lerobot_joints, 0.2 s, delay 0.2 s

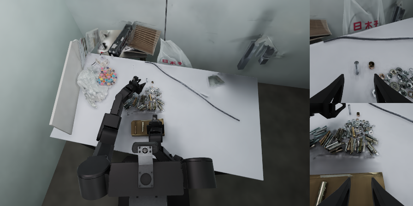R joints 2 1 48 -120 28 -41 75, 325 -37 126, 80 -1 -60, -1 -100 0, 31. L joints 39 -7 -20 51 16 -29 -16, 646 51 77, 71 -61 -34, -65 -76 0, 45. Camera -5 -43 1144, 41 1 -91, -3 -100 -2
{"right_j1.pos": 1.8, "right_j2.pos": 0.9, "right_j3.pos": 47.9, "right_j4.pos": -119.7, "right_j5.pos": 28.2, "right_j6.pos": -40.5, "right_j7.pos": 74.9, "right_grip.pos": 31, "left_j1.pos": 38.9, "left_j2.pos": -7.1, "left_j3.pos": -20.4, "left_j4.pos": 50.9, "left_j5.pos": 16.1, "left_j6.pos": -29.3, "left_j7.pos": -16.4, "left_grip.pos": 45}

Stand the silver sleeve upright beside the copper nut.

{"right_j1.pos": 1.8, "right_j2.pos": 0.9, "right_j3.pos": 47.9, "right_j4.pos": -119.7, "right_j5.pos": 28.2, "right_j6.pos": -40.5, "right_j7.pos": 74.9, "right_grip.pos": 32, "left_j1.pos": 37.2, "left_j2.pos": -8.4, "left_j3.pos": -19.2, "left_j4.pos": 56.0, "left_j5.pos": 17.1, "left_j6.pos": -29.0, "left_j7.pos": -18.3, "left_grip.pos": 45}
